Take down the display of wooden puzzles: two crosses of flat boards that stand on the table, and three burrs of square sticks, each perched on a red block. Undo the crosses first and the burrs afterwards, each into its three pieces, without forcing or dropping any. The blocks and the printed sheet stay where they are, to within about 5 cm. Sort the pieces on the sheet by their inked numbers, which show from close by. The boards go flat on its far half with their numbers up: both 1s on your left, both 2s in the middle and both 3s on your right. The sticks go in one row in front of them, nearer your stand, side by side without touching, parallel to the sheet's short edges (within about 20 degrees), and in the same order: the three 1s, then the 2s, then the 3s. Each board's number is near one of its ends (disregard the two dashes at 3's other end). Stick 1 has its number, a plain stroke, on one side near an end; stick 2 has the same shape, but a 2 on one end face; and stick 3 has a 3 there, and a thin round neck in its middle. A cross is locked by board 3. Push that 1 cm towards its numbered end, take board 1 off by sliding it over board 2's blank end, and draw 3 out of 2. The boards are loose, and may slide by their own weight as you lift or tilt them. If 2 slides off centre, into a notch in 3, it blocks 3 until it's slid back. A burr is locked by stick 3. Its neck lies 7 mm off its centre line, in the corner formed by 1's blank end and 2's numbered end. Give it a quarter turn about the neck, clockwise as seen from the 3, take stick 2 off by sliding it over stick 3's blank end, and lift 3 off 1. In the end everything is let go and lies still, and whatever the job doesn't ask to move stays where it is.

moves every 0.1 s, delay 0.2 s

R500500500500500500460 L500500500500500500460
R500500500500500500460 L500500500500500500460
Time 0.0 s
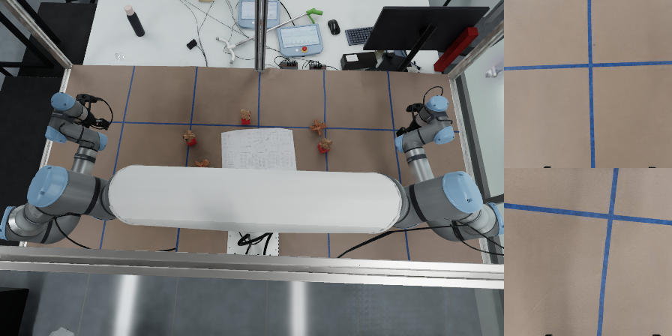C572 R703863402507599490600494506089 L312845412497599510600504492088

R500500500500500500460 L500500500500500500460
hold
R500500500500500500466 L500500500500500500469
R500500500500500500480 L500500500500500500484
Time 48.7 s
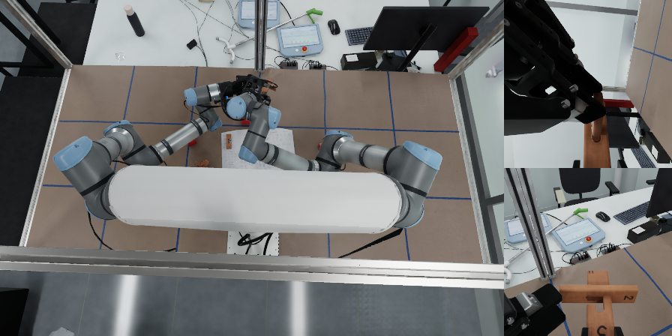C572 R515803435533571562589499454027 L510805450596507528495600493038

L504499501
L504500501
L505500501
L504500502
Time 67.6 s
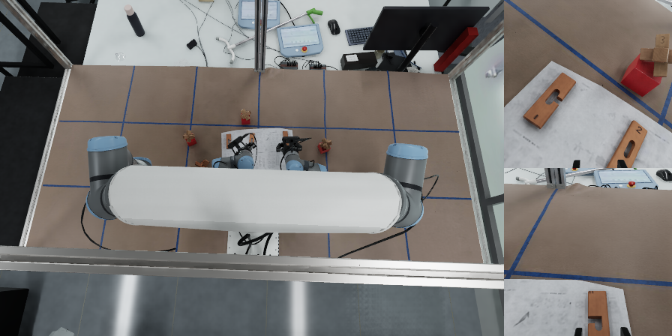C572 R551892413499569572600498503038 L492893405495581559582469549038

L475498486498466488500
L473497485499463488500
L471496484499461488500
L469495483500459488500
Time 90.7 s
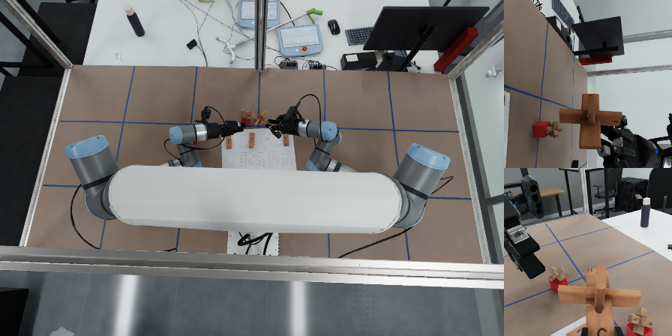C572 R521830410423552536547508588027 L494821402594524524526403497041

R546526528504529489490
R534517518504520492490
R522509511503512495490
R512504505502507497490
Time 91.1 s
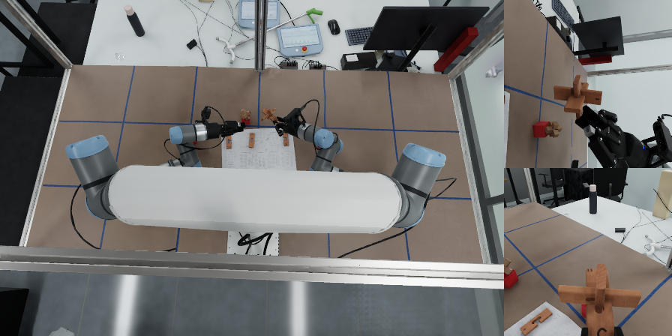C572 R533839419443559558571501570027 L494821402594524524526403497041

R506501502501503499490
R503500501
hold
hold
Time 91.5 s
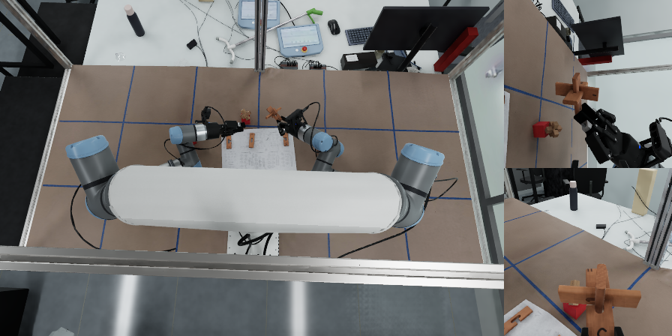C572 R537840420450559563577497564027 L494821402594524524526403497041

hold
L501500501499499500500
L503500502496498499500
L507501505492496499500
L511501507487494498500
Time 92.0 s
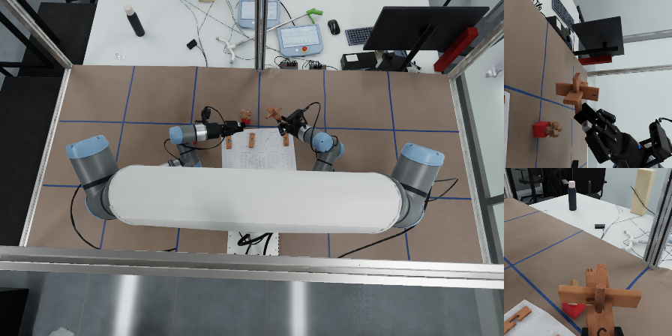C572 R537840420450559563577497564027 L494821402594524524526403497041

L516501510482491497500
L520500512477488496500
L523500515472485495500
L525500516468482494500
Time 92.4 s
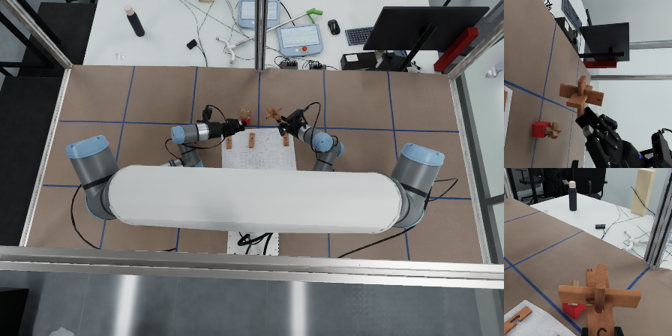C572 R537840420450559563577497564027 L496822404593526526525403508041

L527500518465480493500
L528500519463477492500
L529500519461476491500
L528500519460474489500
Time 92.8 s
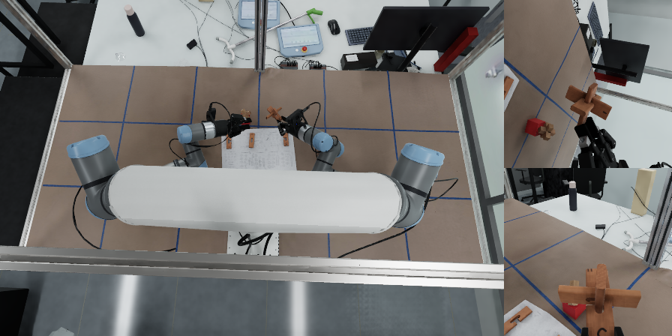C572 R537840420450559563577497564027 L502822408590530532518408536041

L528500518460473488500
L526500517461472488500
L525500516462471487500
L523499515464471487500
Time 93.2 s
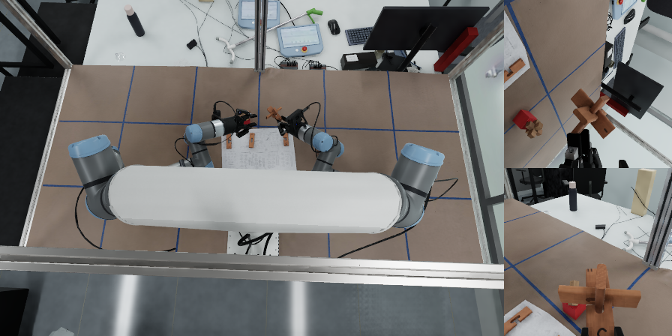C572 R537840420450559563577497564027 L509822413584537540501425566041

L521498513466471487500
L518498512468472487500
L516498510471474487500
L514497508474476488500
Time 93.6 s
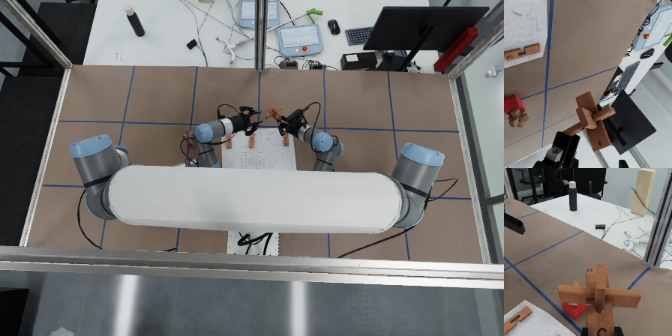C572 R537840420450559563577497564027 L514823416577543547477450583041

L512497507478478489500
L510497505481481491500
L508497503485485492500
L506498502490489494500
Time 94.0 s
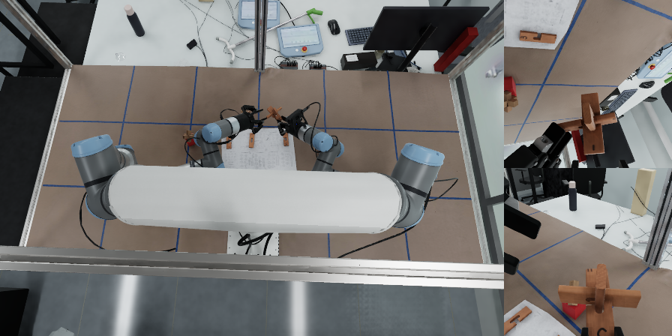C572 R537840420450559563577497564027 L518822419571548552456472585041

L504498501493493496500
L503498500496496498500
L502498499
L502499499
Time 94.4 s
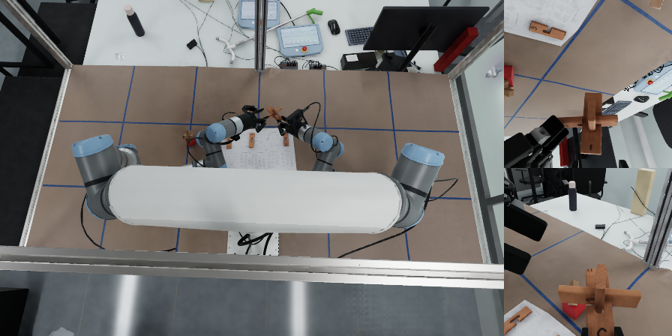C572 R537840420450559563577497564027 L519822420567550555446483582041

L501499499
hold
hold
hold
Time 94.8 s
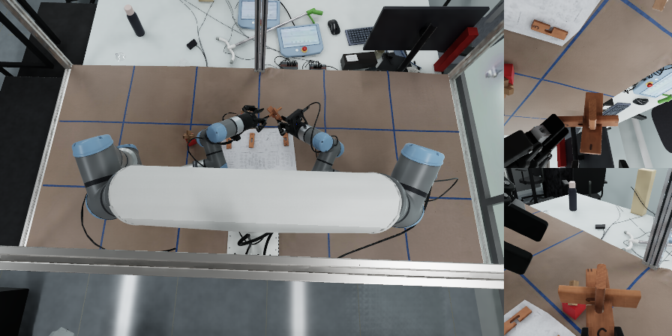C572 R537840420450559563577497564027 L519822420567550555444485582041

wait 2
L504503503500497502500
L508506506500494503500
L511509510500491505500
L512511512500490506500
L514512511500490506500
L515511510500490506500
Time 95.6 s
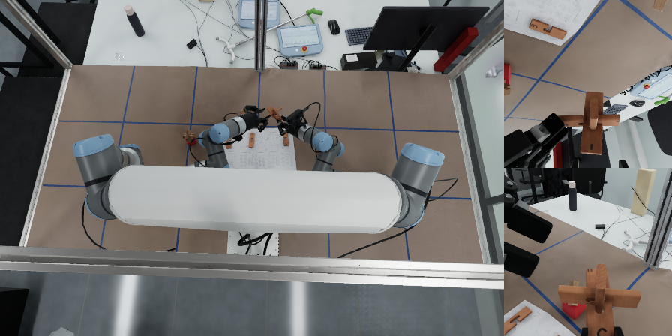C572 R537840420450559563577497564027 L521822420564551557442484580041

L515510508499491505500
L515508507499491505500
L513507506499492505500
L512507506500493504500
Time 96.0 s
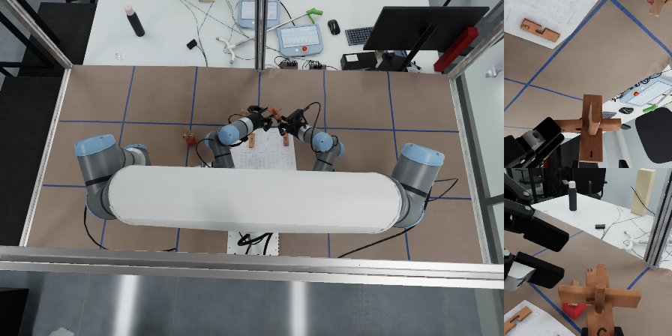C572 R537840420450559563577497564027 L525825422557554562437481575041

L511506505500494504500
L509506506500496503500
L507507506500497502500
L505507507
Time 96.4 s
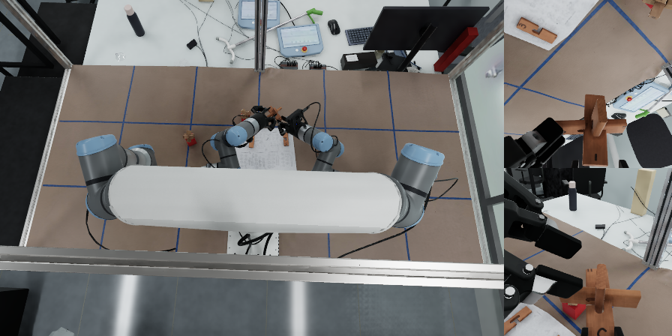C572 R537840420450559563577497564027 L528826424551556565433479571041

L504507507
L504506506
L503505506
L503505506
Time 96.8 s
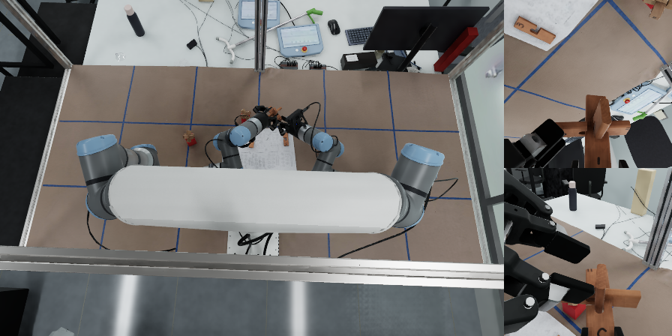C572 R537840420450559563577497564027 L529827425549557566432478570041

L502504506
L501504506
L501503506
L501503506
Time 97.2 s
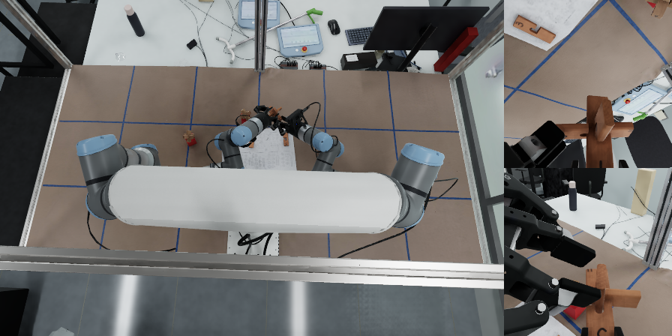C572 R537840420450559563577497564027 L531828425549557566432478570041

L501503505
L501503504
L501503504
L500503504
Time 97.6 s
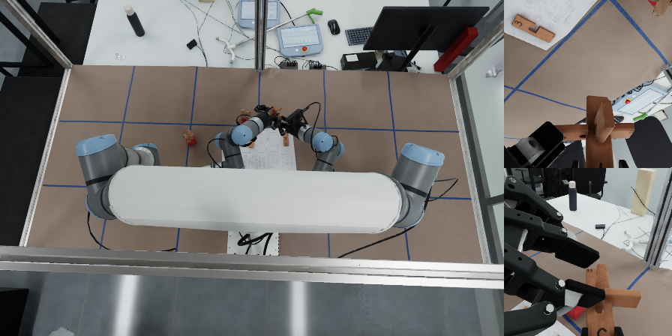C572 R537840420450559563577497564027 L531829426549557566432478570041

L501503505
L501503505
L500502505
L500502504
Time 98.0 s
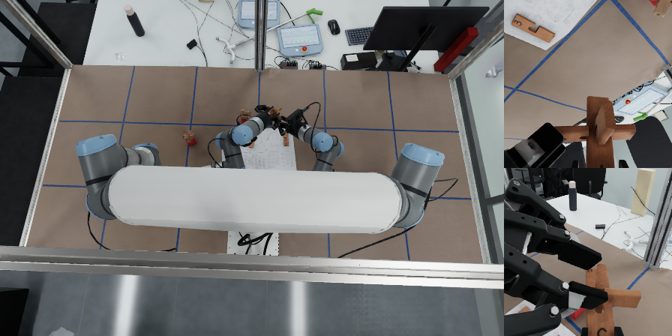C572 R537840420450559563577497564027 L532829427549557566432478570041

L500502504
L500502504
L500501503
L499501502500500500460
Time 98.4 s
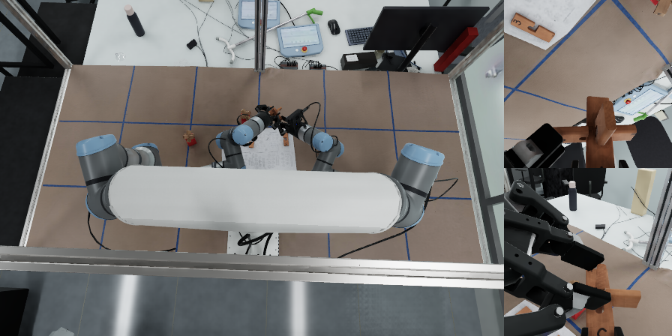C572 R537840420450559563577497564027 L532830427549557566432478570041

L499500501500500500460
L499500501500500500460
hold
L498500501500500500472
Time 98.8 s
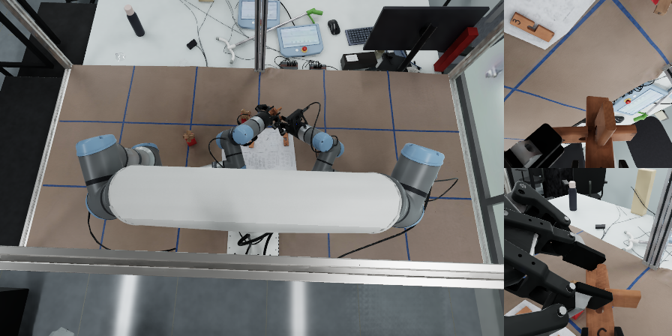C572 R537840420450559563577497564027 L532830428549557566432478570040

L498500501500500500472
L498500501500500500472
hold
R501500499 L499500500500502501490
R502501499 L500500499499504501490
R502501498 L500500499499506502490
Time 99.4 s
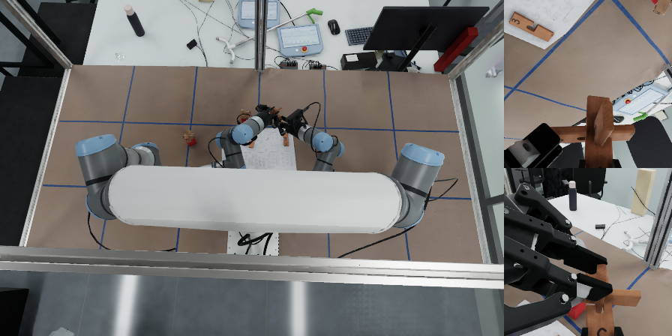C572 R537840420450559563577497564027 L532830428549557566432478570028

R502500498 L500500500499505501490
R502500499 L500500500500504501490
R500500500 L500500500500500500490
L500500500500500500490
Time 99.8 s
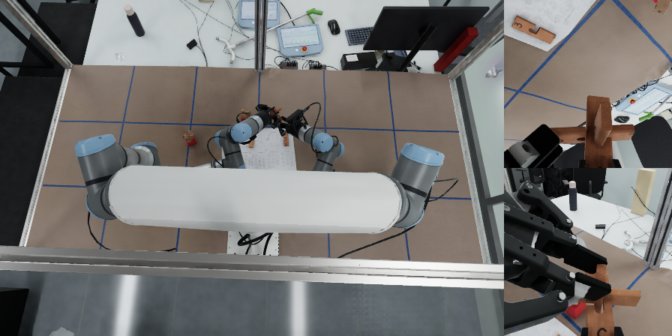C572 R538840420450559563577497564027 L532830428551558563435478573028

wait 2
L500500499
L500500498
L500500498
L499500497
L499501497
L499501496
L498501496
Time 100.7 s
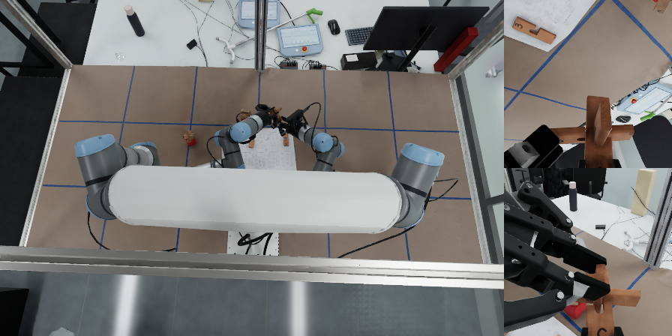C572 R538840420450559563577497564027 L532830427552558563436478573028

L498500496
L498500496
L498500496
L498500496
